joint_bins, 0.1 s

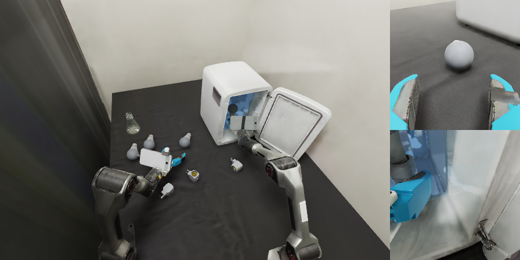R joints -3 135 -96 47 -21 99, 715 -203 55, 94 -5 -35, -5 -100 0, 52. L joints 57 109 -32 7 -55 133, 470 148 53, 89 -36 -29, -37 -93 0, 85. Camera -130 76 869, 68 -3 -73, -2 -100 3

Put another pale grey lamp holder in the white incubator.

131 114 152 118 119 140 101 128 128 128 128 128 128 166
